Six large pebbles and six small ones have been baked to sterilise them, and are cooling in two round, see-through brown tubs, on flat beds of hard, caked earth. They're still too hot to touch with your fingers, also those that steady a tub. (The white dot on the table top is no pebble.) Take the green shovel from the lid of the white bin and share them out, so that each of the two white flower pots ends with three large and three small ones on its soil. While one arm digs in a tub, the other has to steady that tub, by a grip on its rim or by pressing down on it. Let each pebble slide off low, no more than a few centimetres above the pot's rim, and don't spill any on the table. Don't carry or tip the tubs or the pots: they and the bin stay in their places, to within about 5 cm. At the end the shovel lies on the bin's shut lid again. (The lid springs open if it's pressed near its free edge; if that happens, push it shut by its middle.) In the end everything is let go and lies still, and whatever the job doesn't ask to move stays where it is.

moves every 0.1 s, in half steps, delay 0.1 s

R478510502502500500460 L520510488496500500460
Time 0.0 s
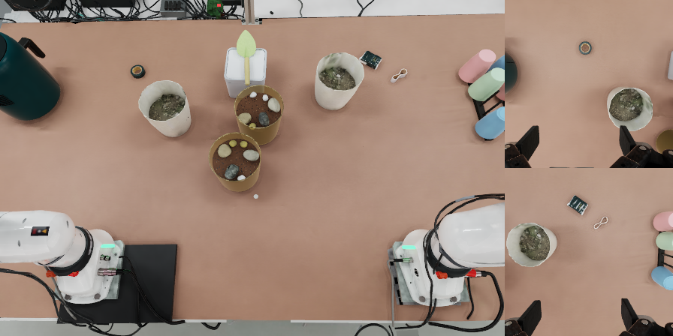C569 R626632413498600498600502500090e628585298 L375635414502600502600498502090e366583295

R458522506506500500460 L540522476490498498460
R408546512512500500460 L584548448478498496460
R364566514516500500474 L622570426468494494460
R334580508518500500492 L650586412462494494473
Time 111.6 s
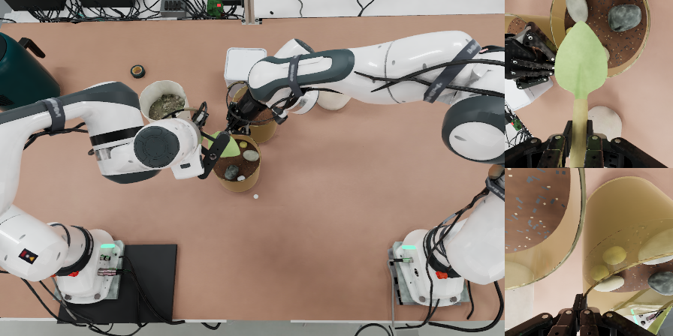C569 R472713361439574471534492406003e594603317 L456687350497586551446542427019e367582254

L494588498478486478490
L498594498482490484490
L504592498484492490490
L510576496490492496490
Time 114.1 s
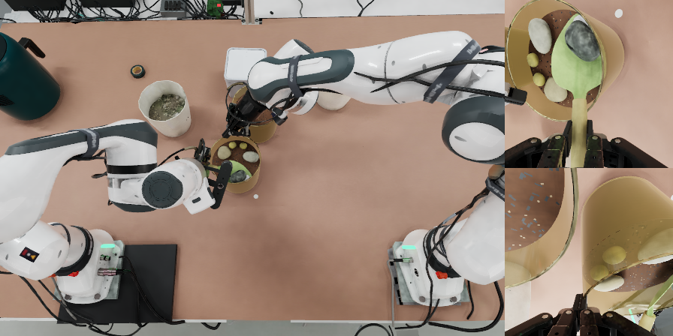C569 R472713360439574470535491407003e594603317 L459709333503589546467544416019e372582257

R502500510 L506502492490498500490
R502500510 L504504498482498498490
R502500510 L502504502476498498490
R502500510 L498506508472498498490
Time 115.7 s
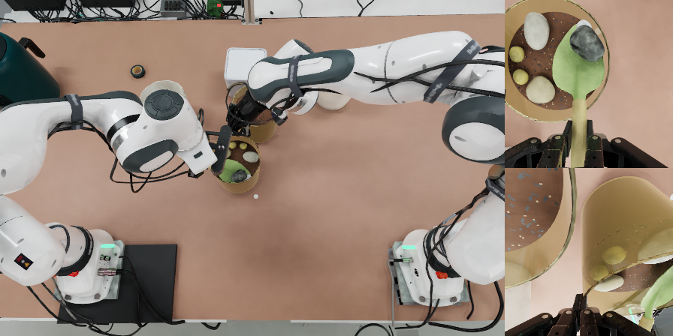C569 R472713359439573470534491407003e594603317 L459708333503600504481504402019e372581270

R502500510 L496514514472500500490
R502500510 L492512520478502498490
R502500510 L486510528480502496490
R502500510 L480508538480502492490
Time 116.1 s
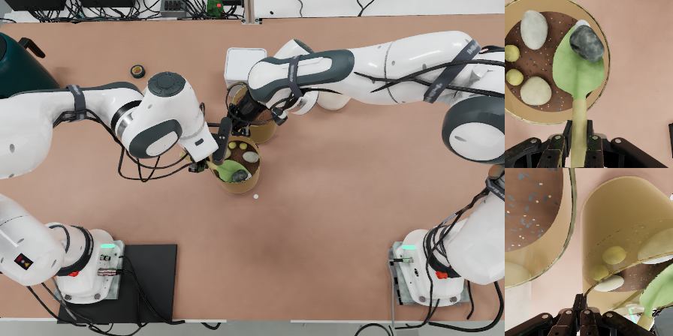C569 R472713359439573470534491407003e594603317 L459708334503600492483493402019e374581275

R502500510 L474506548480500488490
R502500510 L468504558482500482490
R502500510 L466506562486500474490
R502500510 L464508562490500468490
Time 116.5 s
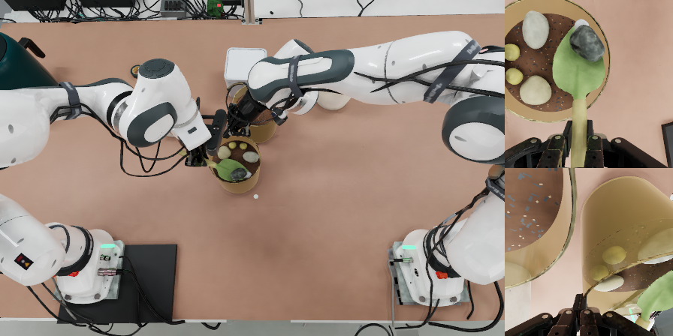C569 R472713359439573470534491407003e594603317 L458708336511598483482485403019e374581277

R502500510 L462502556500500468490
R502500510 L458494552512500470490
R502500510 L460488544518498478490
R502500510 L460480534522498484490
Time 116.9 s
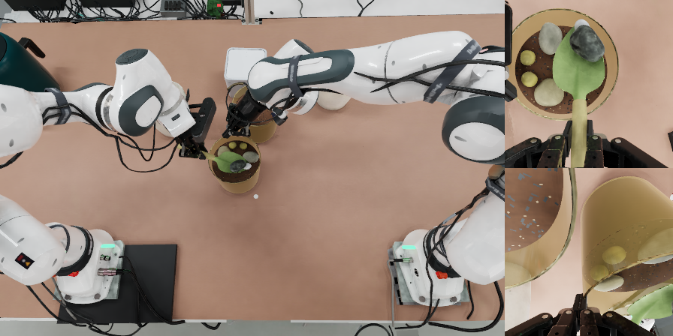C569 R472713359439574470534490406003e594603317 L457707341526594479479484404019e372581278

R502500508 L462482526518498490490
R502500508 L464488524514498494490
R502500508 L468496522510498498490
R502500508 L470502524508498498490
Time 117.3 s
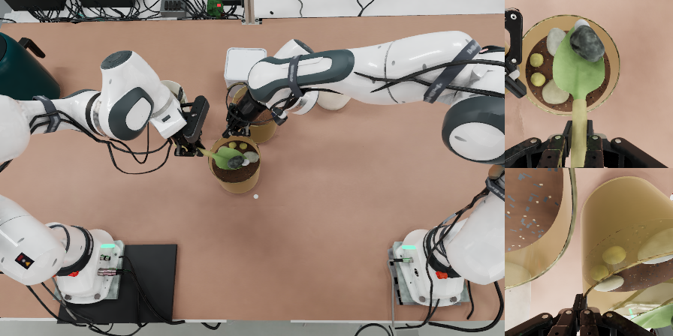C569 R472713360439574470534490406003e594603317 L456705342530594484478490403019e370580274

R502500508 L472504524508498498490
R502500508 L474504524508498498490
R502500508 L474502520506498498490
R502500508 L480500514
